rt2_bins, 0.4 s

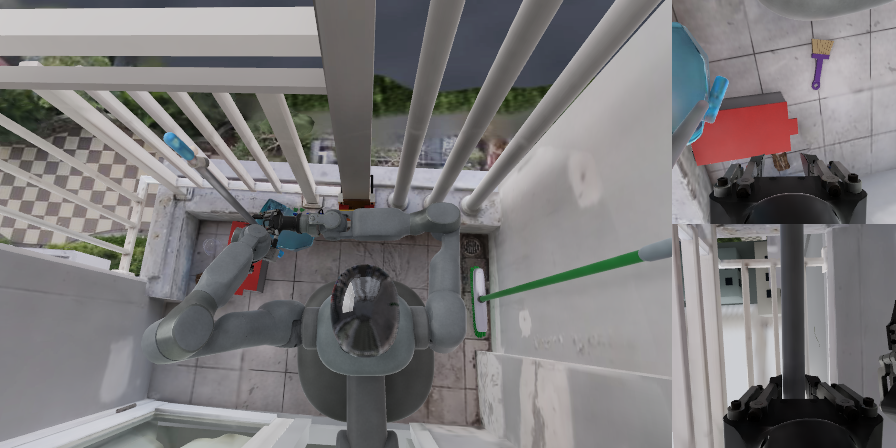R 334 404 590, 4 100 -5, -100 4 3, 23. L 199 404 516, -5 30 -95, -98 18 11, 40. Camera -11 6 1834, 26 7 -96, 4 -100 -7

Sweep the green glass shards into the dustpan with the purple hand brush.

0 122 122 127 131 126 135 255 116 138 95 110 133 125 153
